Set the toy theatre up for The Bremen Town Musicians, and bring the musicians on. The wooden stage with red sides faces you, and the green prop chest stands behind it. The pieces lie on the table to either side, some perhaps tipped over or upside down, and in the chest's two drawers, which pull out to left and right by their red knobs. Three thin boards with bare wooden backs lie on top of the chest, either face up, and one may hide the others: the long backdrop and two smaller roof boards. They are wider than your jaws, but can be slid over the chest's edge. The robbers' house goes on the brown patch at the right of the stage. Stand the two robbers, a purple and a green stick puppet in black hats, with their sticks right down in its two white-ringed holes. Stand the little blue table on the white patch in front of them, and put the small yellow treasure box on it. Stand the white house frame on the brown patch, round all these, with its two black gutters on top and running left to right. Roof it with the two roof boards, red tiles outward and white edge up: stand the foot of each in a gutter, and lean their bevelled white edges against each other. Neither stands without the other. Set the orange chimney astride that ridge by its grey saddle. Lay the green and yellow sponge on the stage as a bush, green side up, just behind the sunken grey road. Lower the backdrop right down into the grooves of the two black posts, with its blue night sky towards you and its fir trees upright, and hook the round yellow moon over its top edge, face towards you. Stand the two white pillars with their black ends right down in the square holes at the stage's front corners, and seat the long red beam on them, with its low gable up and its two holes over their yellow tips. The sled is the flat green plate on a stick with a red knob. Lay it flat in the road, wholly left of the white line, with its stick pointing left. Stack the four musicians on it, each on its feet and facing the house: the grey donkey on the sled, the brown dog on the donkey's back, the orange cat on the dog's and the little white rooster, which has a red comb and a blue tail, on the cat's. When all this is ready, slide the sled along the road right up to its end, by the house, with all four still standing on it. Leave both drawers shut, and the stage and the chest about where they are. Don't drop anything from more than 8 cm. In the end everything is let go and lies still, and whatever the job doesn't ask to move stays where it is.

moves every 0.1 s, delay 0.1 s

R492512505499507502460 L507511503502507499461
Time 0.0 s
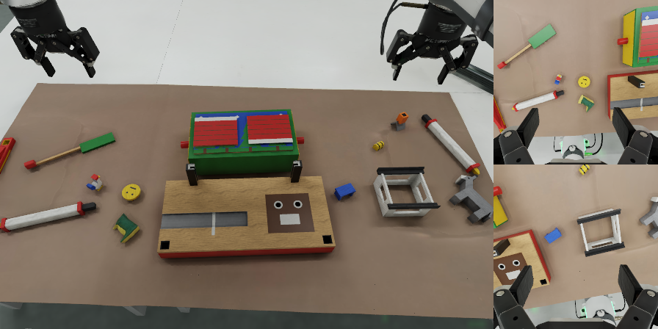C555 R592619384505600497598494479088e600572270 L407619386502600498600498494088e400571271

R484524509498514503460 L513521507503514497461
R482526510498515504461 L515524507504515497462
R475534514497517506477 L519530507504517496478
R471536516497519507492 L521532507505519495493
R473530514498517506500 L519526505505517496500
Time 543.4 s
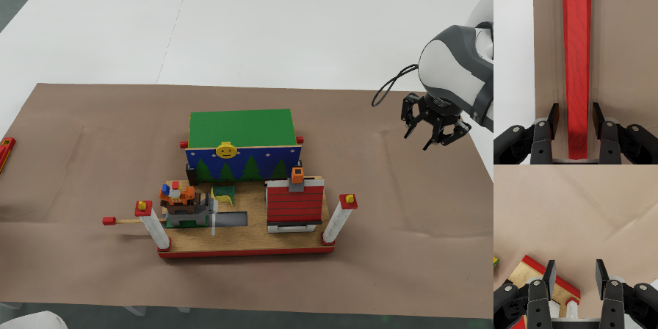C555 R600646366501600500568499426045e595569247 L307703357499600500600501505044e378578283

L502499498
L502499498
L502499498
L502499498
L501499498
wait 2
L500499499500500500460
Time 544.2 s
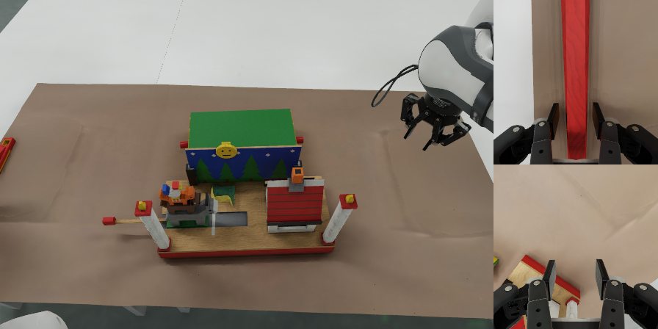C555 R600646366501600500568499426045e595569247 L307703357500600500600500505044e378578283

L500499499500500500460
L500499499500500500460
L500499499500500500474
L500499499500500500484
L500499499500500500484
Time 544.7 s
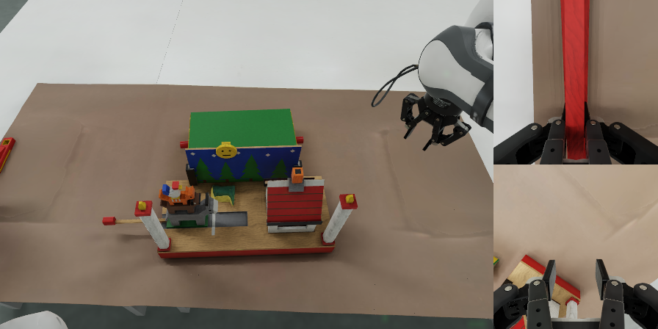C555 R600646366501600500568499426045e595569247 L307704357500600500600500505017e378578283

L500499499500500500484
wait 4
L503482500
L505466500
L516447499501505500490
L525432498501510501490
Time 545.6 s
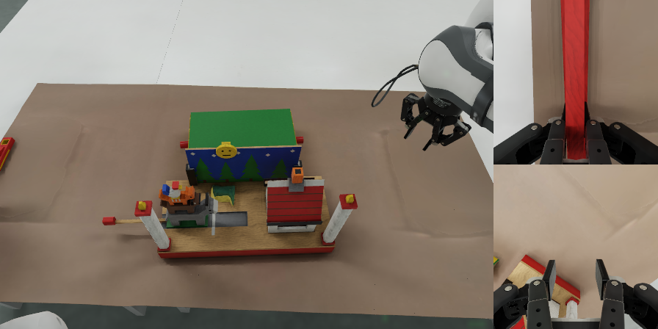C555 R600646366501600500568499426045e595569247 L308700356501600499600499505017e380577280

L534425495501513502490
L538424492500515503490
L540426490500515503490
L540430489500516503490
L539433489500516504490
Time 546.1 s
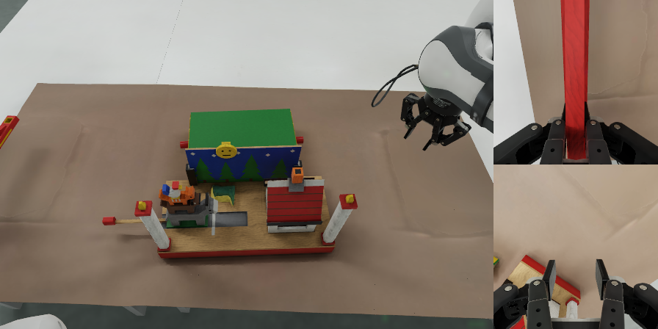C555 R600646366501600500568500426045e595569247 L321674356503600500599497490017e388571265

L538434490500516504490
L537433491500516505490
L536432492500515505490
L534430493500515505490
L533429494500515505490
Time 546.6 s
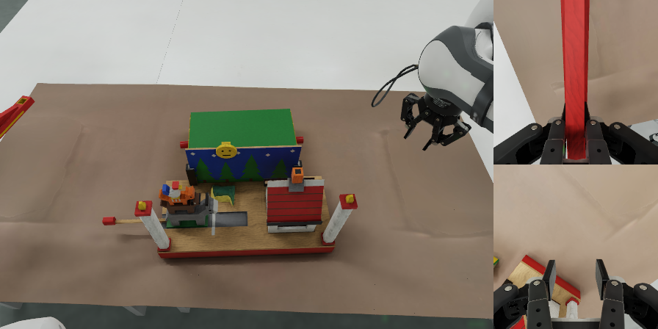C555 R600646366501600500568500426045e595569247 L337650352504600501595496470017e395569249

L533430495500515506490
L533431495500515506490
L539437495499515506490
L544442495499516506490
L545457496500514506490
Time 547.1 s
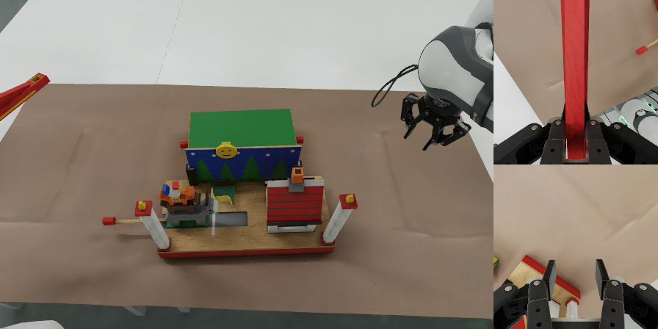C555 R600646366501600500568500426045e595569247 L354626348504600500588496452017e399570240

L544470496500512505490
L542480496501511505490
L529488498501507504490
L530493498501507504490
L534497497501507503490
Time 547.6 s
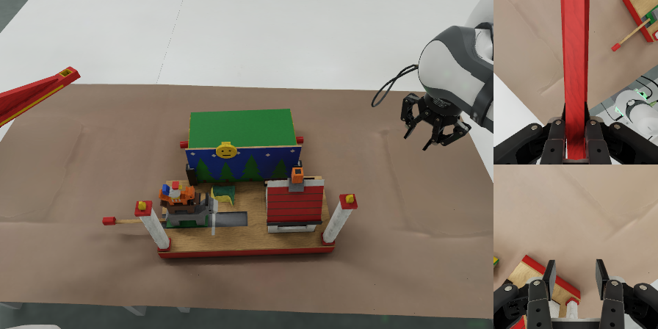C555 R600646366501600500568500426045e595569247 L370616346502600499579498439017e401571234

L542499496501508502490
L535499496501506502490
L537499495502506502490
L538500495502506502490
L544500494502506502490
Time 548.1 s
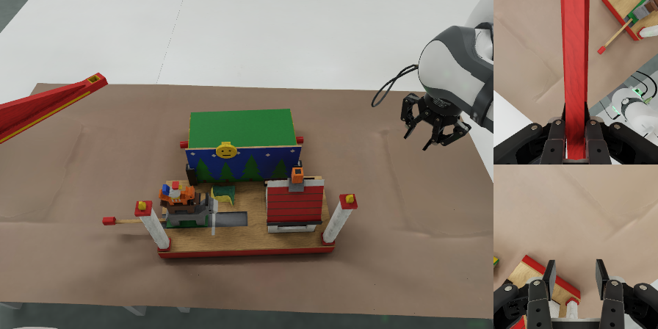C555 R600646366501600500568500426045e595569247 L384615344502600498572497431017e402572231

L535500495502504503490
L537500495502504503490
L539500495502504502490
L545501495502505502490
L536501496502503502490
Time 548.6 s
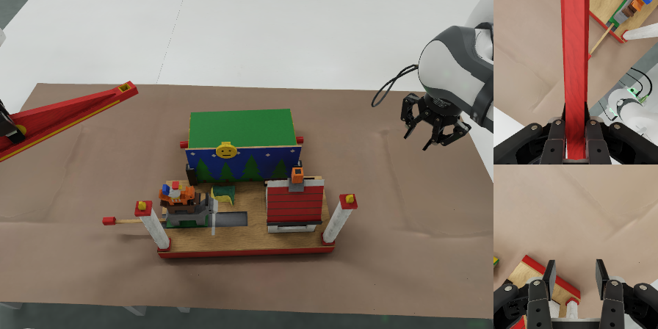C555 R600646366501600500568500426045e595569247 L398615341502600498564497423017e402573227

L537501496503503502490
L539500496503503502490
L544500495503504502490
L535500497502503502490
L537501496502503502490
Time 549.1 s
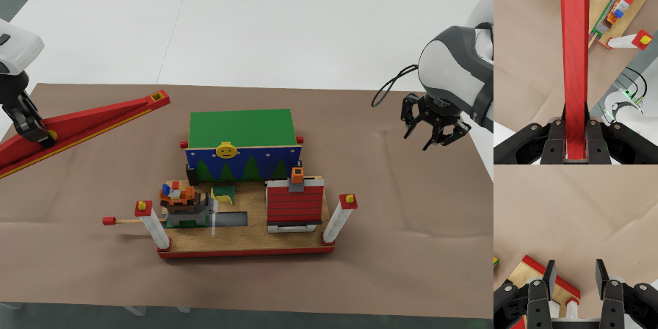C555 R600646366501600500568500426045e595569247 L413615338502600498556498417017e403574225

L539501496502503502490
L544500496502504502490
L535500497502502502490
L537499497503503502490
L539498498503503501490
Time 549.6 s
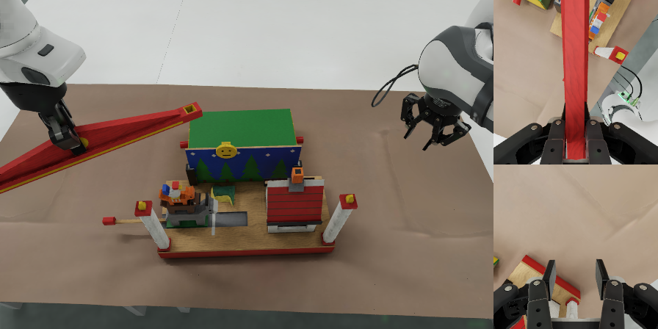C555 R600646366501600500568500426045e595569247 L427616335501600498548498412017e403574224

L545497498503505501490
L537497501503503501490
L539497502503503501490
L541498504503503501490
L547500504503504501490
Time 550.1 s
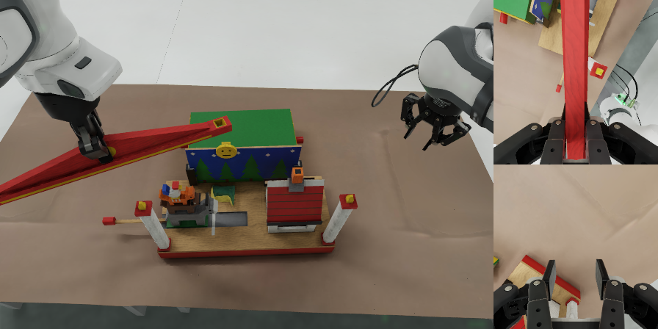C555 R600646366501600500568500426045e595569247 L440616331500600498539498408017e403575223

L540500507503503501490
L543502509503503500490
L546503510502504500490
L551505510502505500490
L543504512501503500490
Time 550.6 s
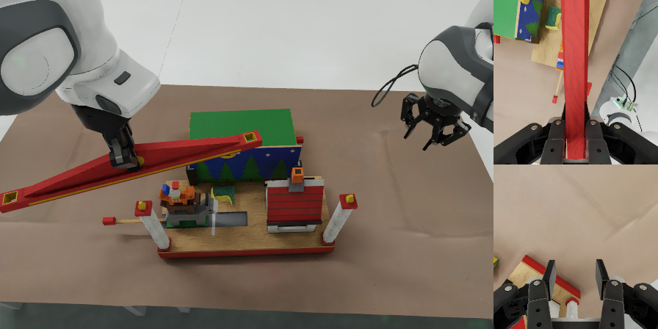C555 R600646366501600500568500426045e595569247 L454617327500600499531499405017e403574224

L545505511501504499490
L547506511501504499490
L553507510502505499490
L545506510502503499490
L547507509502504499490
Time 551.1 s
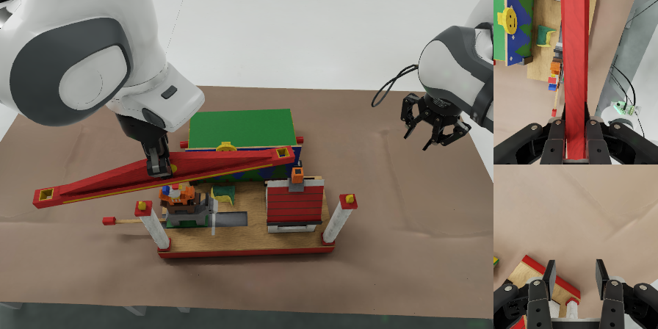C555 R600646366501600500568500426045e595569247 L468620326499600499521499402017e405573228

L549507508501504499490
L554508507501505499490
L546506508501503499490
L548507508501504498490
L546507509501504498490
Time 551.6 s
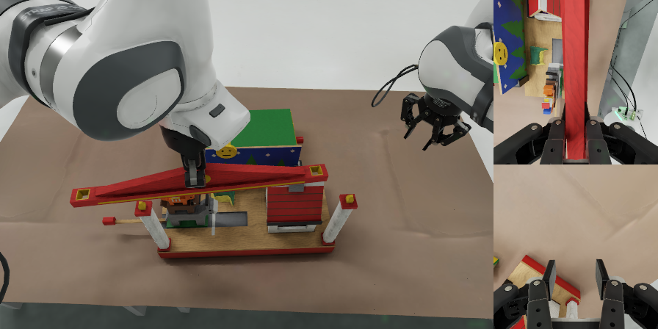C555 R600646366501600500568500426045e595569247 L482623323499600499512499401017e407572234

L545507510502504499490
L543506509502503499490
L534504511
L526506513502500500490
L519508515
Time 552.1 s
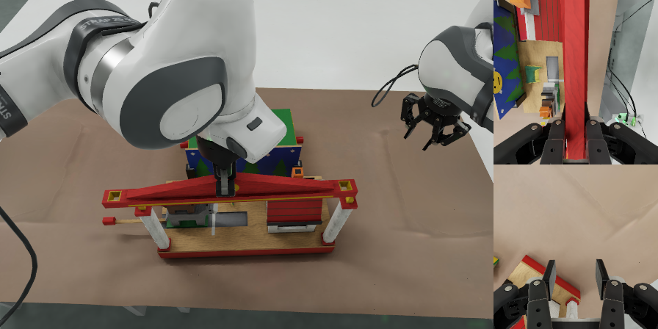C555 R600646366501600500568500426045e595569247 L494626321500600498505498400017e409571239

L516510515503499500490
L515510514504499500490
L515510513504499500490
L513511512504499500490
L512512512504499501490
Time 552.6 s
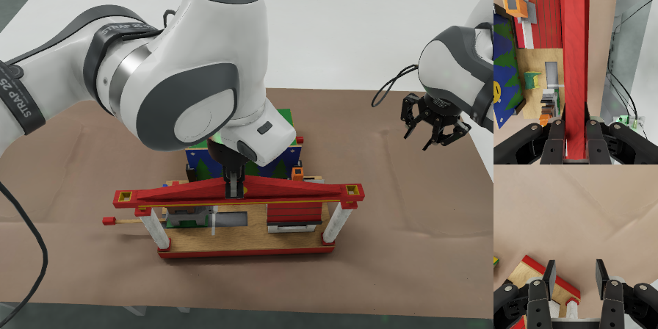C555 R600646366501600500568500426045e595569247 L497628321500600497503497400017e409571242

L512513512504498501490
L510510513504498501490
L509508513504498500490
L508505513504498500490
L507504513504497500490
